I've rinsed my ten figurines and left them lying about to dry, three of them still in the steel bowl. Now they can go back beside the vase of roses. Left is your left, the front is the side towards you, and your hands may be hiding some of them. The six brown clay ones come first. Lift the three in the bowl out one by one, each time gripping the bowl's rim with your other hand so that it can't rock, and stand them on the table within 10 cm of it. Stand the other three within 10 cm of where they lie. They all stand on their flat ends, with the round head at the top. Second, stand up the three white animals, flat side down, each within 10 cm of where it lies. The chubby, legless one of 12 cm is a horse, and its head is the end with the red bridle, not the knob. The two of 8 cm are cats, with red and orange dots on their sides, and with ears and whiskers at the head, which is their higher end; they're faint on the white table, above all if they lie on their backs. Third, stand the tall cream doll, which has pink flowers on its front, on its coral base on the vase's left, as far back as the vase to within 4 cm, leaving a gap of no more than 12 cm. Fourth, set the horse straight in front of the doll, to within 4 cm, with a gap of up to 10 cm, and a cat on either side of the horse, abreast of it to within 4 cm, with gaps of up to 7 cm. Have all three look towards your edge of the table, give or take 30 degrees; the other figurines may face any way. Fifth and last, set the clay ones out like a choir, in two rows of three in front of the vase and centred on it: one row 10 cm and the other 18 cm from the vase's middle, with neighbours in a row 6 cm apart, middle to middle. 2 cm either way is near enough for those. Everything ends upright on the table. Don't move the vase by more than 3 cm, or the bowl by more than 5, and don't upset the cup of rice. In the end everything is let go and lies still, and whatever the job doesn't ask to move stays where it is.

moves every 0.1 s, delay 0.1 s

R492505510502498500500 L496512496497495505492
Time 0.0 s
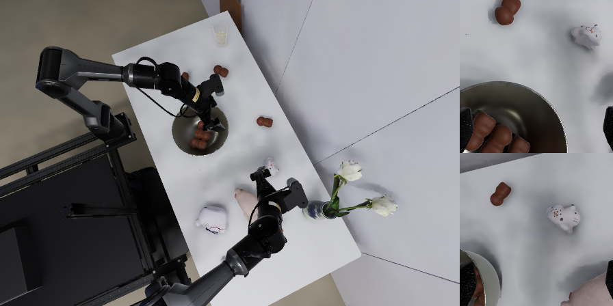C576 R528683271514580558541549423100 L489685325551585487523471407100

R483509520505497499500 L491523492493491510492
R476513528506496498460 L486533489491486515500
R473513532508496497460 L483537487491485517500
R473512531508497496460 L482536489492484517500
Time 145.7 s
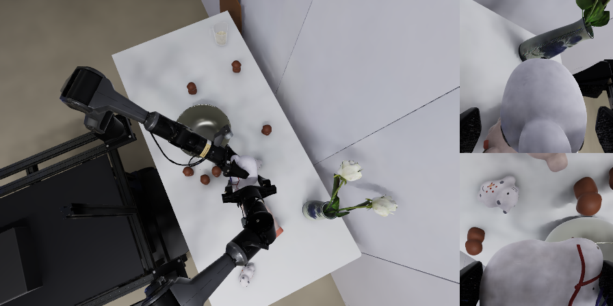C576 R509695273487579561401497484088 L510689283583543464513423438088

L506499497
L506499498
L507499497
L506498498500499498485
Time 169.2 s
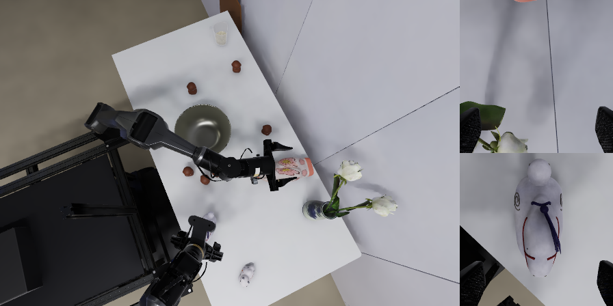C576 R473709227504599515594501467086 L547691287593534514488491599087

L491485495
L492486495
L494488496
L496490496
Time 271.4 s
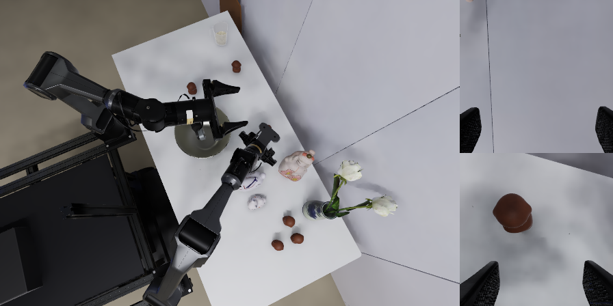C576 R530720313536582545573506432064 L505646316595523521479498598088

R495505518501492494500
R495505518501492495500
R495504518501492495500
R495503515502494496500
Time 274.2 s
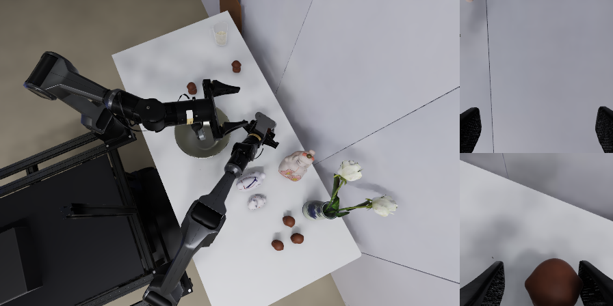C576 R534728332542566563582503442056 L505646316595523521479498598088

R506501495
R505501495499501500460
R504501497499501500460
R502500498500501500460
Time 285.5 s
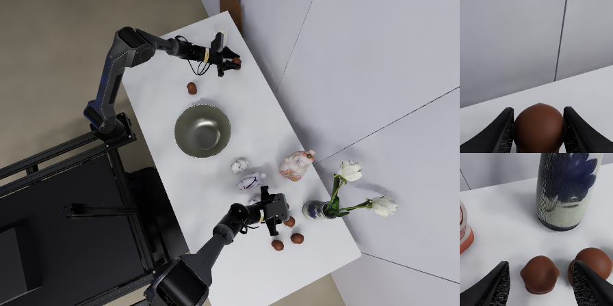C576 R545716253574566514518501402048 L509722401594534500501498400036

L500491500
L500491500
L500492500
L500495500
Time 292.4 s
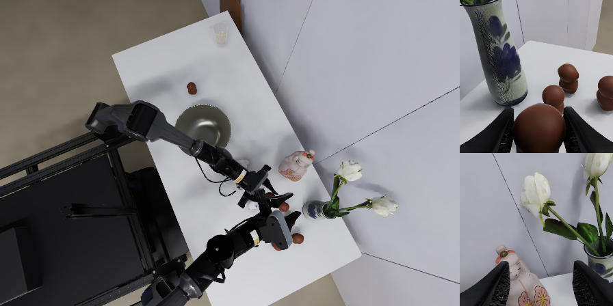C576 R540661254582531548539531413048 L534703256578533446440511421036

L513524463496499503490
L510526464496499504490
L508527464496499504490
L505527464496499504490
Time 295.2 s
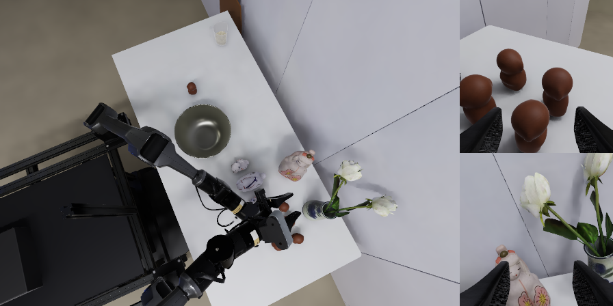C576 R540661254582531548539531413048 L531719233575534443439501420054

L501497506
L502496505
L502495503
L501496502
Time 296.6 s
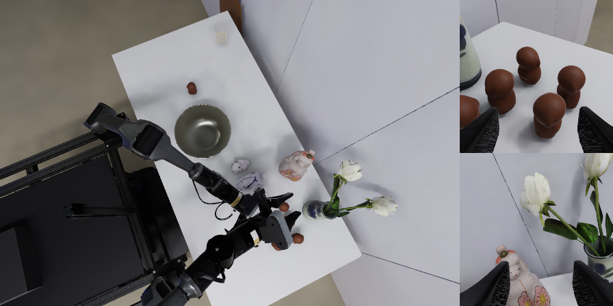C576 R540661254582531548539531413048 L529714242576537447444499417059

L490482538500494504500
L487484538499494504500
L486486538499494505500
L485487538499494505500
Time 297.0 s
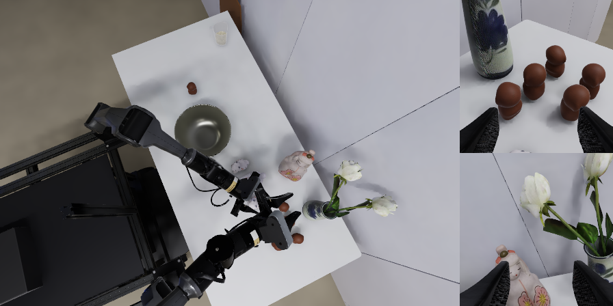C576 R540661254582531548539531413048 L527708253578541452449498414059

L484487537499494504500
L482489538500494504500
L481491537500494504500
L481492537500494503500
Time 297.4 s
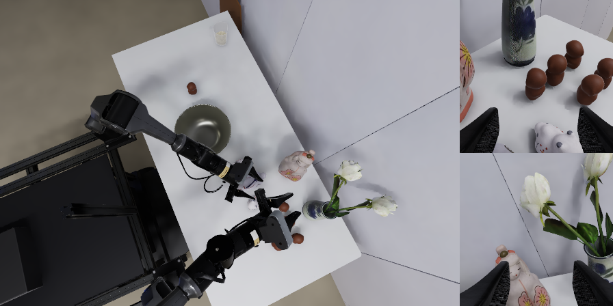C576 R540661254582531548539531413048 L521703266579544458455495411059

L480493537499494503500
L479494537499494503500
L479494537499493503500
L478494535499494503500
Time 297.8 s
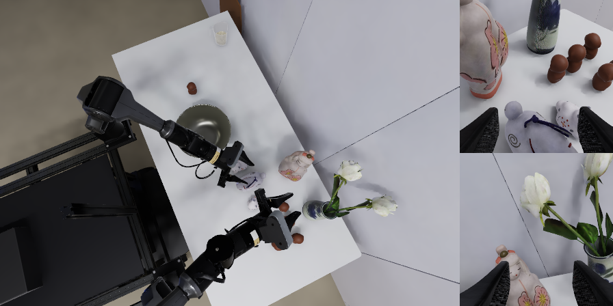C576 R540661254582531548539531413048 L514700281581547464463493407059

L477495535500494502500
L476496535500494502500
L476497535500494502500
L476498534500493502500
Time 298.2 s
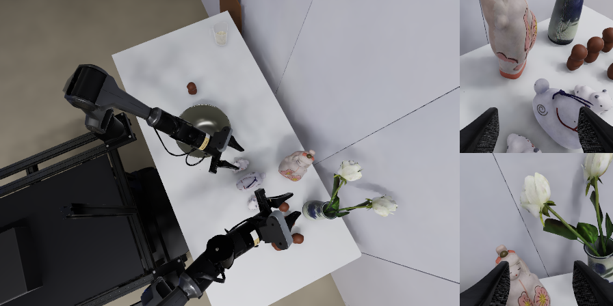C576 R540661254582531548539531413048 L506698293582549470470492405059

L475499534500493502500
L475499534500494501500
L475500535500493501500
L475500534500493501500
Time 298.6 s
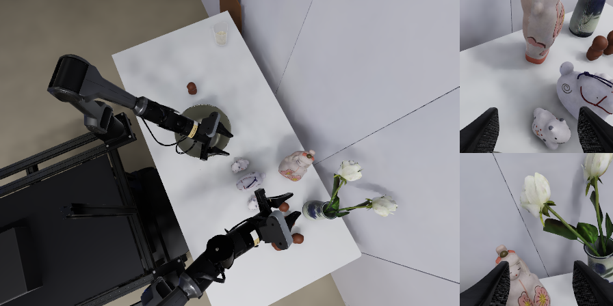C576 R540661254582531548539531413048 L497697305583551477478492403059

L475501533501493501500
L475501534501493500500
L475501534501493500500
L476500535502492499500
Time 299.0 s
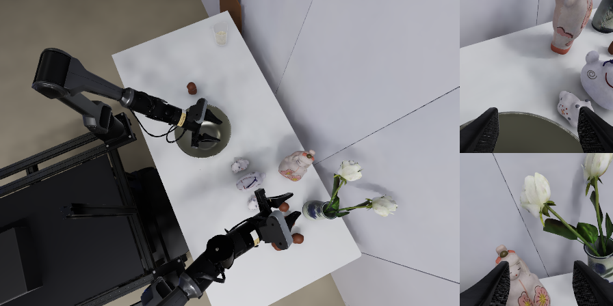C576 R540661254582531548539531413048 L489696317584552485487492401059

L478500535502492499500
L479500536503491499500
L480501537503491499500
L479503537504492499500
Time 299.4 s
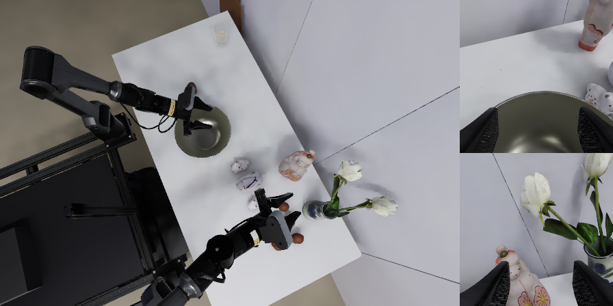C576 R540661254582531548539531413048 L481696330586551496498494400059

L479505537504492500500
L478508535504492501500
L478510534504491501500
L478513534503491502500
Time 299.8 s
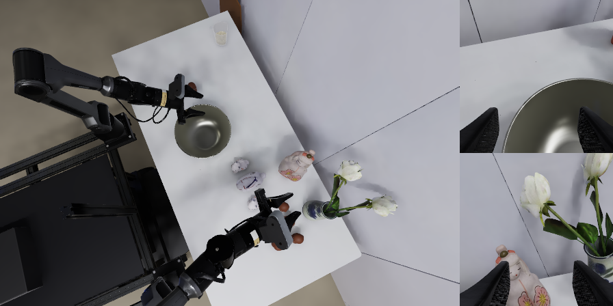C576 R540661254582531548539531413048 L474697342586551507509498400059

L478515534503491503500
L478517532502491504500
L478519530501492504500
L478523529500492505500
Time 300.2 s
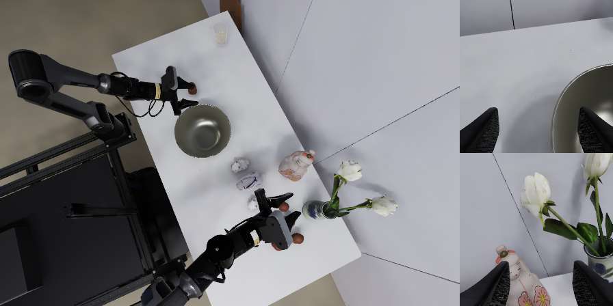C576 R540661254582531548539531413048 L466701354583552519521501402059

L478527528499492507500
L479529524498493508500
L481527520498494507500
L484524516497496506500
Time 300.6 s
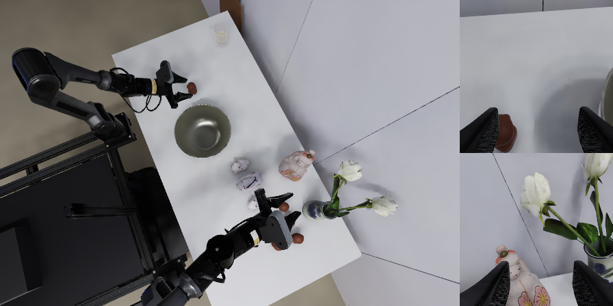C576 R540661254582531548539531413048 L459707364578557527531502405059

L490517509498498504500
L492516506498499504500
L493516504497499503500
L493516505497498504500
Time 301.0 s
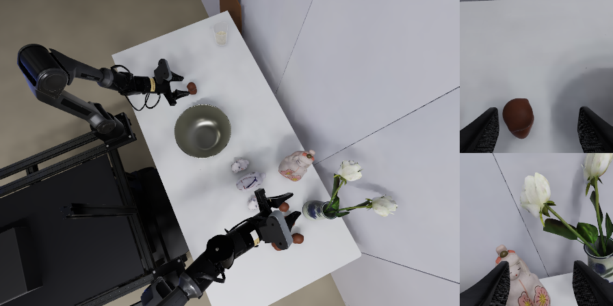C576 R540661254582531548539531413048 L455711368575559529535501406059

L493514503497499503500
L494513503498499503500
L494513503498499503500
L494514502497500503500
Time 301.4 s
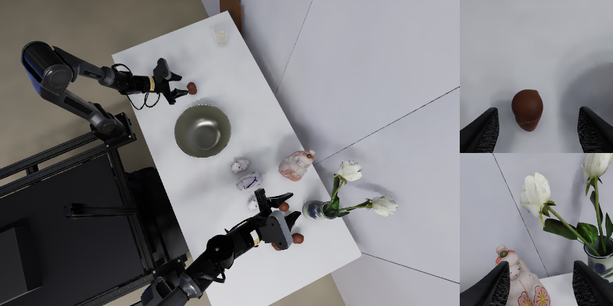C576 R540661254582531548539531413048 L454714370573561530538500407059

L494514502497499503500
L495511500498500503500
L497509499498500503500
L498508499
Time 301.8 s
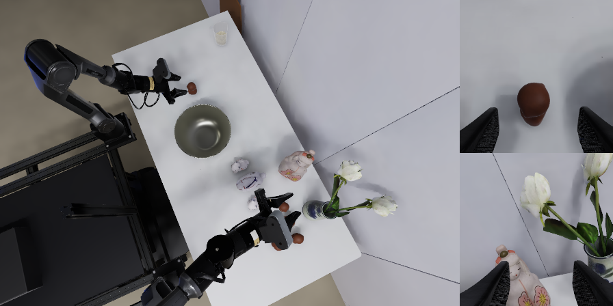C576 R540661254582531548539531413048 L452716371572562530539500408059

L498507498
L498507498
L498508498
L498507499
L499505499
L499503499
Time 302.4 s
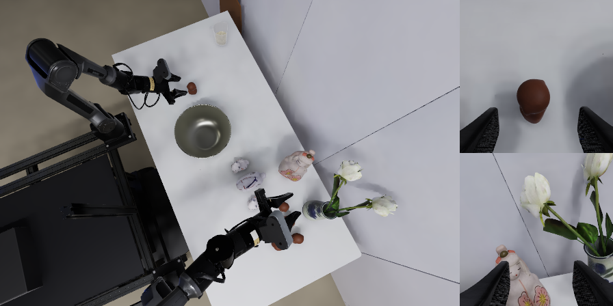C576 R540661254582531548539531413048 L452717371571564530539499408059

hold
hold
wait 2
L508508504500497499500
L515516508501493499500
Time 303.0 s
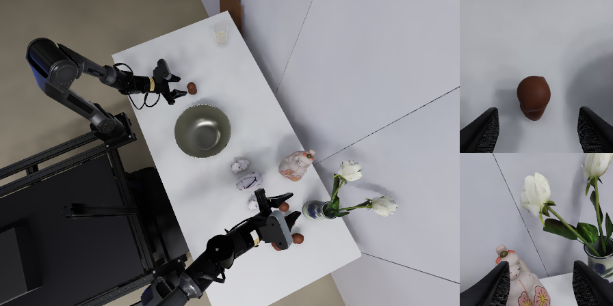C576 R540661254582531548539531413048 L452718371570565529539499408059

L521517512502493498500
L524513516503495497500
L522508514503497497500
L520506511503499497500
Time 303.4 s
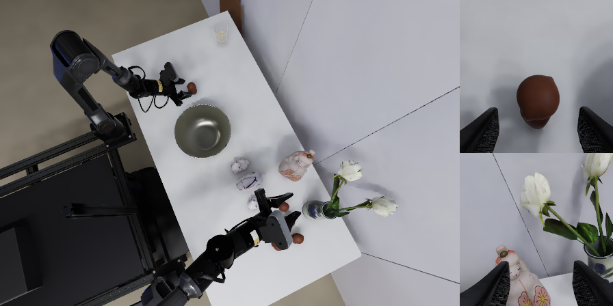C576 R540661254582531548539531413048 L456726374567566533545499411059

L516503508503500497500
L513501506503500497500
L510497504502501497490
L508495503502501497490
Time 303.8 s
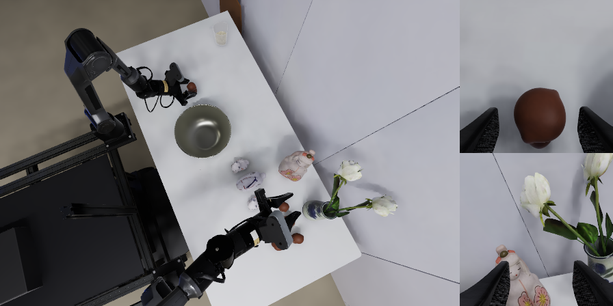C576 R540661254582531548539531413048 L459729376567566535546500411057

L507494502502501497494
L506495502502500498500
L506495502502500497500
L506494502502501497500
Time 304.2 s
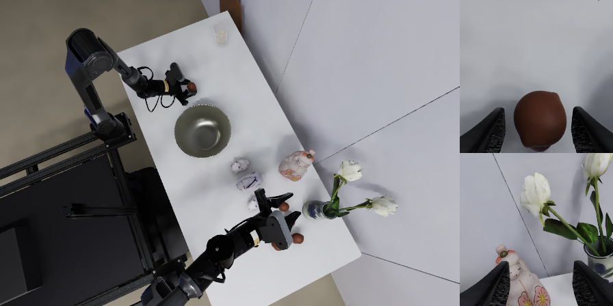C576 R540661254582531548539531413048 L460729376567566535546500411050

L504495501502501498460
L503497501501500499460
L502498500501500499465
L502498500500500499466
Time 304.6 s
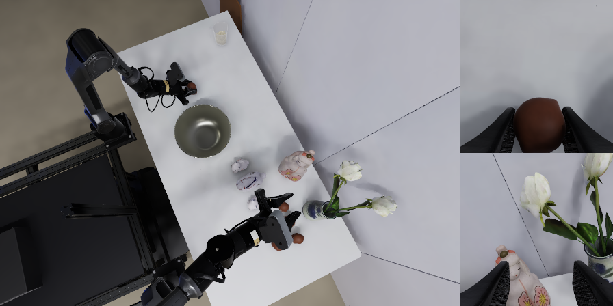C576 R540661254582531548539531413048 L461728376568565535546500411034

L501498501500500499466
L500499501500500500466
L500484500
L500469500
L500473500
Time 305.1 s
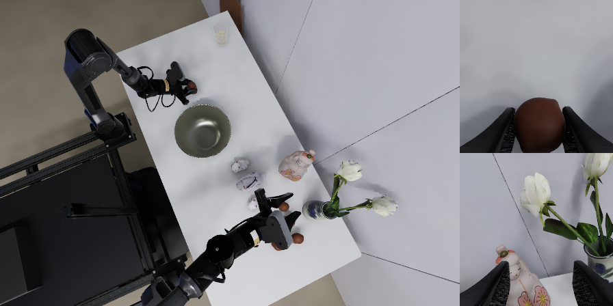C576 R540661254582531548539531413048 L461726376568564536546501411034

L499486499
L498497499
L498499499
L499498500
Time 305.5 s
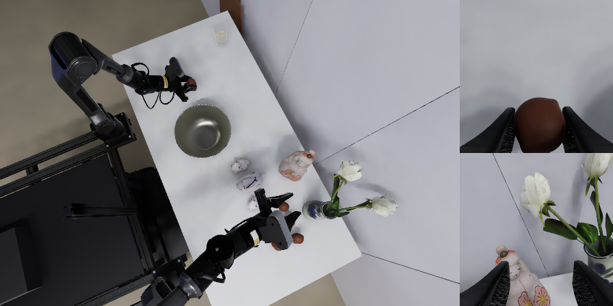C576 R540661254582531548539531413048 L461721376568564536545501411034

L499498500
L499498500
hold
hold
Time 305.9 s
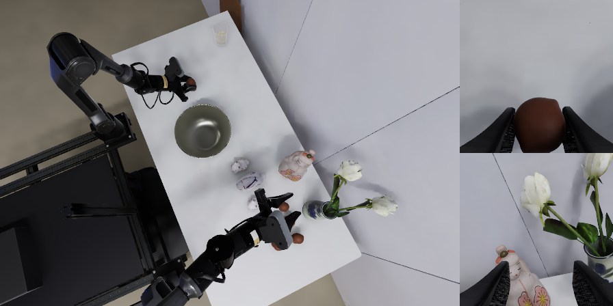C576 R540661254582531548539531413048 L461721376568564535545501411034

hold
hold
L515489494502503495490
L530478488505506491490
L545466479507510487490
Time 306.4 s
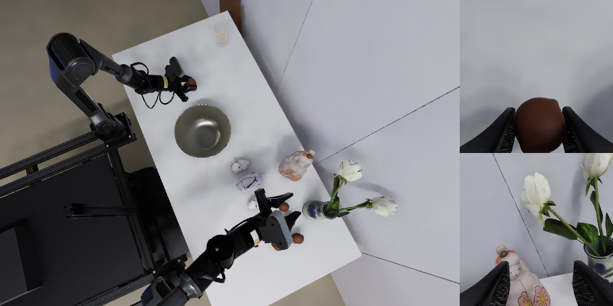C576 R540661254582531548539531413048 L462720376568564535545501411034

L552458474508511485490
L548459472508511486490
L541463472507510487490
L534469473505509489490
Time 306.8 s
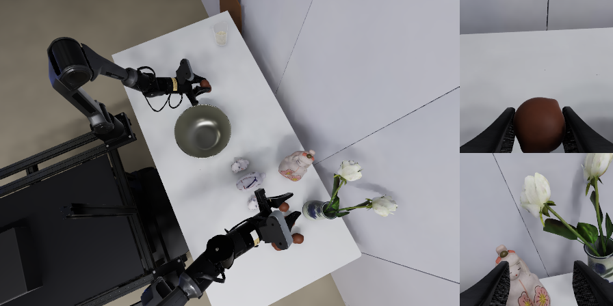C576 R540661254582531548539531413048 L477709368580552530534501406034

L531471472505509490490
L530473472505508491490
L528474471505508492490
L527474470504508493490
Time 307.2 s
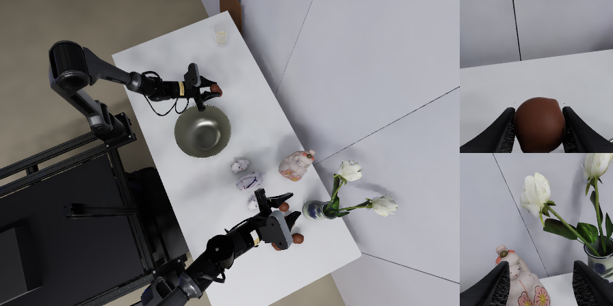C576 R540661254582531548539531413048 L488700358588542522523504403034

L526476469504508493490
L524479466504509495490
L523483464504509496490
L522486464504509498490
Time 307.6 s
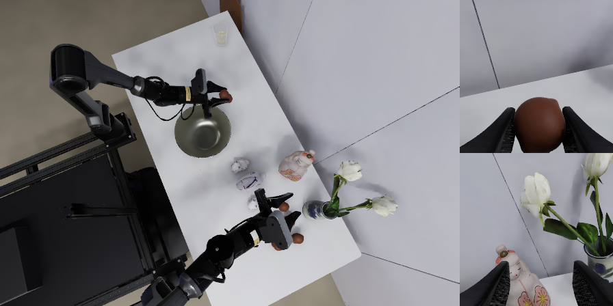C576 R540661254582531548539531413048 L497692347593535515514506401034

L520489462504509499490
L519493461504509501490
L518496460505509501490
L519500460504509503490
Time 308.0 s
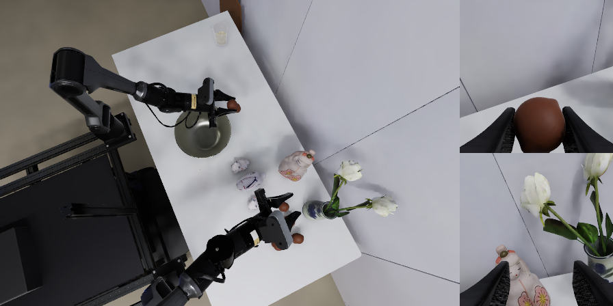C576 R540661254582531548539531413048 L503687335595532506503510401034

L519503459504509503490
L519504459504509504490
L518506458504508504490
L518507458503508505490
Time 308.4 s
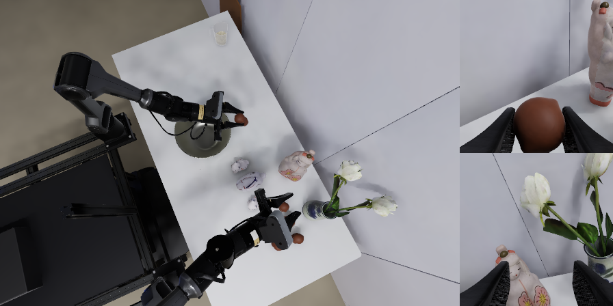C576 R540661254582531548539531413048 L509686321594533498492514401034

L518507458503508505490
L519509459502508505490
L519511458502509505490
L519513459502508505490
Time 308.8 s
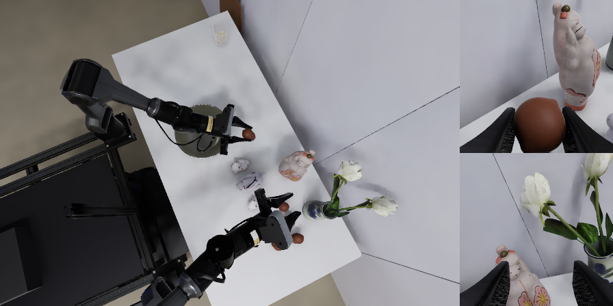C576 R540661254582531548539531413048 L516686308592537490483516403034

L518515458501508506490
L517516458501508506490
L517517458501508506490
L516519458501508507490
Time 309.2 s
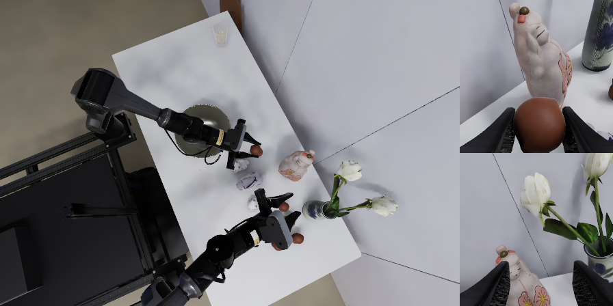C576 R540661254582531548539531413048 L522689295589542482473516405034

L516521458500507507490
L515522459500507507490
L514525460500507507490
L513527460500507508490
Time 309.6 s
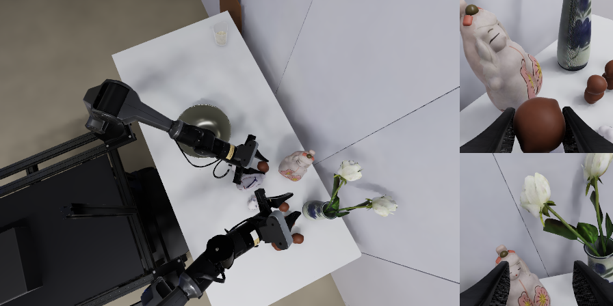C576 R540661254582531548539531413048 L528694282584547475465514407034

L512527460500507508490
L509528460499507508490
L508528459499507507490
L505529459499507507490
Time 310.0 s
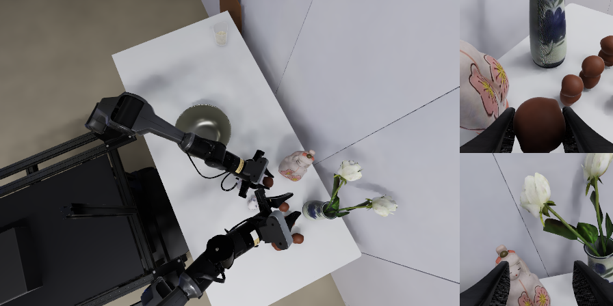C576 R540661254582531548539531413048 L532702270579553469458510410034

L504530459499508507490
L501531459499508508490
L499531459500508508490
L497532460499508507490
